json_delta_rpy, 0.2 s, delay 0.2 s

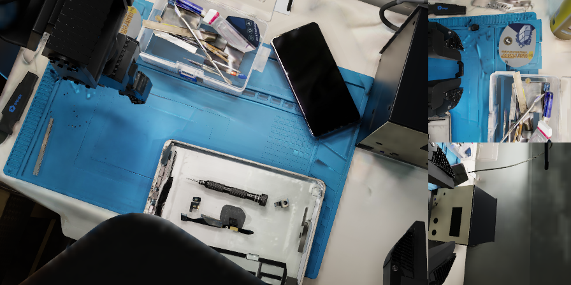R 268 -226 211, 95 14 -27, 15 -99 2, 82. L 325 218 57, 0 5 -100, -3 -100 -5, 29. Camera 154 16 838, 17 6 -98, 31 -95 0

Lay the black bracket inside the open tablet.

{"left": {"position": {"x": -5.2, "y": -10.9, "z": 2.1}, "grip": 0.32}}
